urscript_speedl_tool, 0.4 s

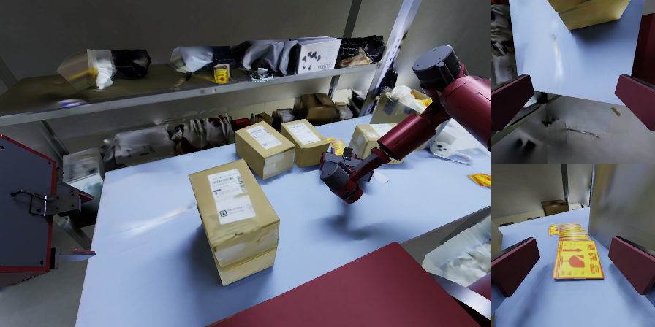R 378 526 646, 30 25 92, 95 3 -32, 76. L -268 307 193, 12 92 37, 35 31 -88, 92. Base. Head -22 42. Camera 556, 0 67 75, 100 0 0

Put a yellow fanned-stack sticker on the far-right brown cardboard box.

speedl(in_tool([-0.010, 0.009, 0.003, -0.01, 0.00, 0.00]), a=5) # right
rq_move(43) # right
speedl(in_tool([0.000, 0.000, 0.000, 0.00, 0.00, 0.00]), a=5) # left
rq_move(1) # left
set_base([0.000, 0.000, 0.000])
set_head([0.00, 0.00])
